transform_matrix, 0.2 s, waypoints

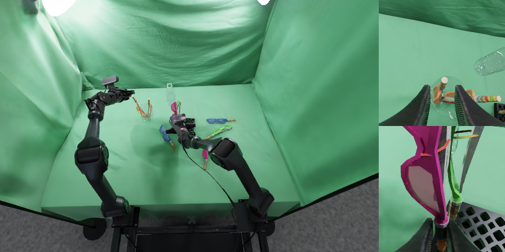R 464 46 45, 81 19 -55, 24 -97 2, 10. L 532 304 218, 65 -24 -72, -1 -95 32, 28. Camera -170 -18 1026, 53 0 -85, -2 -100 -2
right matrix: 0.533 0.237 0.812 0.464 0.146 -0.971 0.188 0.046 0.834 0.018 -0.552 0.045; gripper: 0.010
left matrix: 0.759 -0.007 0.651 0.532 0.201 -0.949 -0.244 0.304 0.619 0.316 -0.719 0.218; gripper: 0.028

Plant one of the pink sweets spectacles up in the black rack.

right matrix: 0.528 0.238 0.815 0.465 0.140 -0.971 0.192 0.048 0.838 0.013 -0.546 0.040; gripper: 0.000
left matrix: 0.759 -0.007 0.651 0.532 0.200 -0.949 -0.244 0.304 0.619 0.316 -0.719 0.218
